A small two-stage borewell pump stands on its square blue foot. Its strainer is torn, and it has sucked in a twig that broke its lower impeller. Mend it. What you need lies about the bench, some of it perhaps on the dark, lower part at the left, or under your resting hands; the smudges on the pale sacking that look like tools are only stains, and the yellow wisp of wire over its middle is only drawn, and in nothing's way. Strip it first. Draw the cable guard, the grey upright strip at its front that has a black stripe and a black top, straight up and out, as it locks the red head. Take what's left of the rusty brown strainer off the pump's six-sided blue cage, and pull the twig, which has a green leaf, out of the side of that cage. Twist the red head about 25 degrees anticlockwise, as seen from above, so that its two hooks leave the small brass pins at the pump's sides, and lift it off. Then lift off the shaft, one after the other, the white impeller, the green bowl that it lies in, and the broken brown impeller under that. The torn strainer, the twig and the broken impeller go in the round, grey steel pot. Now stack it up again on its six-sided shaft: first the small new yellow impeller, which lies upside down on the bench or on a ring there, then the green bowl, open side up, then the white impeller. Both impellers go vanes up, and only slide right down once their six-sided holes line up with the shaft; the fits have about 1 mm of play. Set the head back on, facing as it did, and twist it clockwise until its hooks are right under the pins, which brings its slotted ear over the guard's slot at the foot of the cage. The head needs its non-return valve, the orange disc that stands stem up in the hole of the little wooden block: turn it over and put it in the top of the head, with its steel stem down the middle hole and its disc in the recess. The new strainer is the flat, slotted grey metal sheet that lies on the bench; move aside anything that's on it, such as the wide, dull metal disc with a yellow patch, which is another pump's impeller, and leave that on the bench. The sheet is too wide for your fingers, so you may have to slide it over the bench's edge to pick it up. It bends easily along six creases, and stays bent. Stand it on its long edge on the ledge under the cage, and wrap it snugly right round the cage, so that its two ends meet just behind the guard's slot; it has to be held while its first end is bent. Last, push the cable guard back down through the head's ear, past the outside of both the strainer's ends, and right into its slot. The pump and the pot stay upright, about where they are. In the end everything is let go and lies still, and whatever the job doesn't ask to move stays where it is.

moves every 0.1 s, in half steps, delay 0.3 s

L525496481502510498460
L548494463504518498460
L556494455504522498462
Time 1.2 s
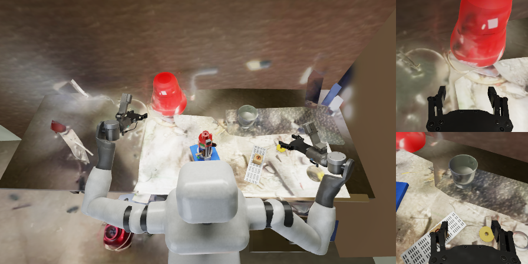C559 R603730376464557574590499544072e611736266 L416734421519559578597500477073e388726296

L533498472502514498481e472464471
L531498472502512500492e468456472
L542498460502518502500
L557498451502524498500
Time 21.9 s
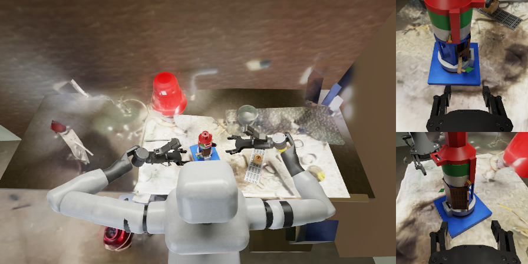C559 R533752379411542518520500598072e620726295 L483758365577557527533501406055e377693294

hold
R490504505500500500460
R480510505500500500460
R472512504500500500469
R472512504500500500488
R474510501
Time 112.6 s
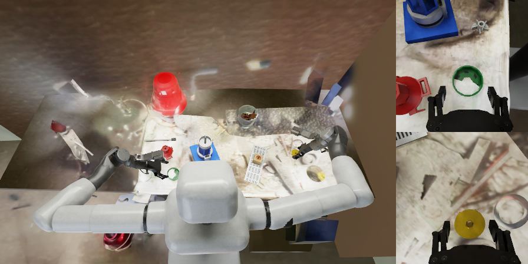C559 R636779380480597517561499579065e630685300 L456766349570571507509500400072e374689279

R500506500500500500460
R498502502500500500460
R498500502500500500460
R498500502500500500460
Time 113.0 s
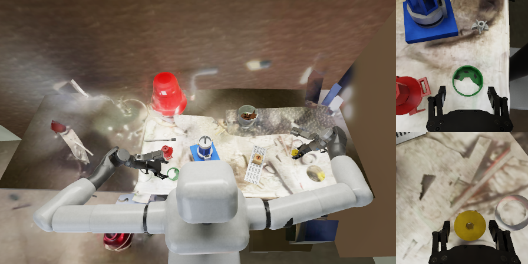C559 R637781380480597517561499579059e630685301 L456766349570571507509500400072e374689279

R498500502500500500460
R500500502500500500460
R500502502
hold
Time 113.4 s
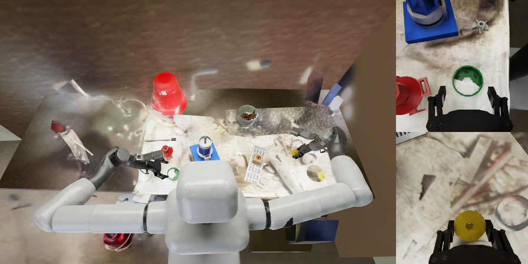C559 R636781380480597517561499579051e630685301 L456766349570571507509500400072e374689279

hold
hold
R498464500
R498426500
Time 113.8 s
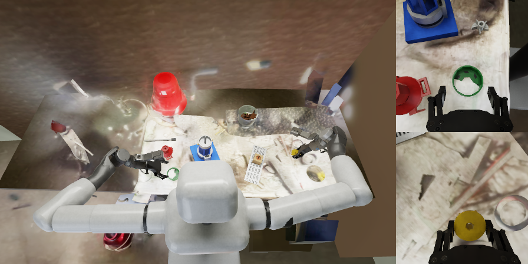C559 R637781380480597517561499579051e630685301 L456766349570571507509500400072e374689279

R496404506
R496402506
R496440506
R498478506
hold
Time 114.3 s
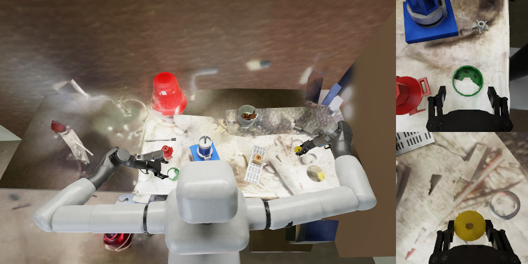C559 R637767379480597515561500579051e630684297 L456766349570571507509500400072e374689279

hold
R490500501500498502490e500500498
R460504504503488510490e500502500
R414508509507476520490e500502502
R374508507510468528490e500502504
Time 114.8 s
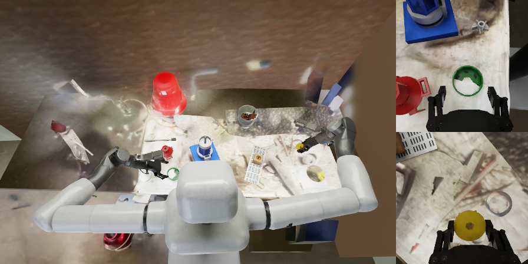C559 R636762380480597516561499579051e631684296 L456766349570571507509500400072e374689279

R340502503512462537490e498504506
R313494492517458547490e498506508
R295478479519456555490e498508508
R286460464517458561490e499510510
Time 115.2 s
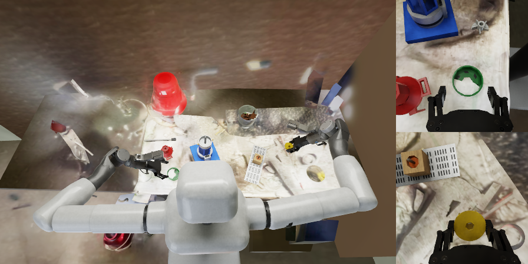C559 R616763382461590517545503589051e631684296 L456766349570571507509500400072e374689279

R287436453518464567490e499510510
R299412445518472573490e499510510
R323392442516480575490e498510508
R351382442512486575490e499512510
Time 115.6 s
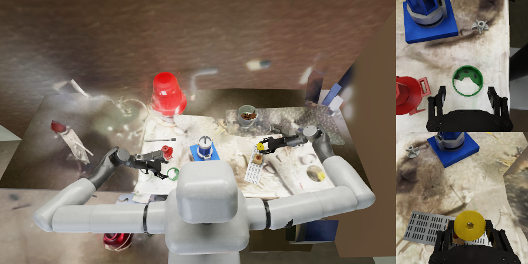C559 R574756378423563511516502599051e630686298 L456766349570571507509500400072e374689279

R383376450508494574490e497514510
R414378459504502570490e498514508
R442386471499506562490e498512506
R465402480497508552490e498510506
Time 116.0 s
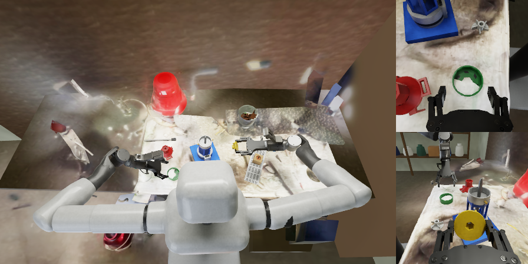C559 R542736368402518505505494600051e630688300 L456766349570571507509500400072e374689279

R481422489496510542490e498510504
R490446495496508532490e498508504
R496470498497504518490e498506506
R496490498498502506490e500502502
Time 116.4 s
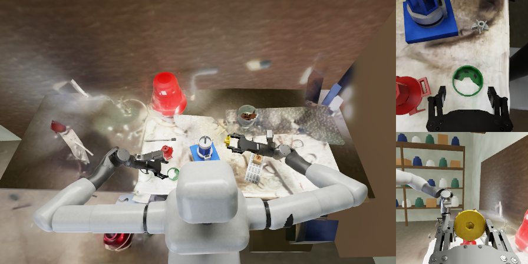C559 R529710363406468511513497599051e630690301 L456766349570571507509500400072e374689279

R498496498
hold
hold
hold
